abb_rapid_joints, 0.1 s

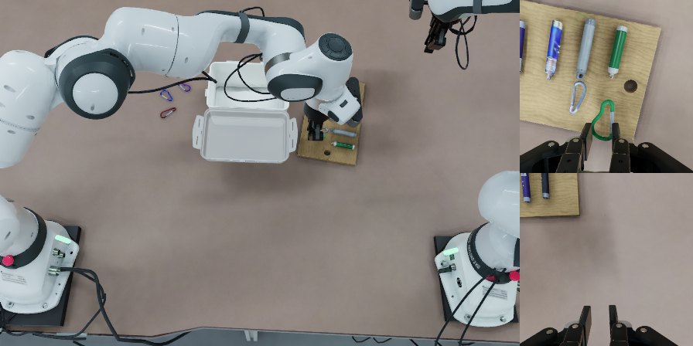R joints -27 14 36 -124 -10 134 -64, 547 -444 159, 0 0 -100, 98 -17 0, 23. L joints -40 60 -38 -71 38 117 6, 328 -137 59, 0 3 -100, -100 -4 0, 25. Camera -271 -11 1123, 41 1 -91, 3 -100 1
T_ROB_R: MoveAbsJ [-26.6,13.7,36.5,-123.9,-10.0,133.6,-64.2], vmax, fine, tool0;
T_ROB_R: g_MoveTo 22.7;
T_ROB_L: MoveAbsJ [-40.1,59.6,-38.0,-71.2,37.7,117.1,6.3], vmax, fine, tool0;
T_ROB_L: g_MoveTo 25.4;

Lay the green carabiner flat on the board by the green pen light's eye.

T_ROB_R: g_MoveTo 23.2;
T_ROB_L: MoveAbsJ [-40.2,60.6,-38.5,-69.9,37.6,118.0,7.1], vmax, fine, tool0;
T_ROB_L: g_MoveTo 0.0;
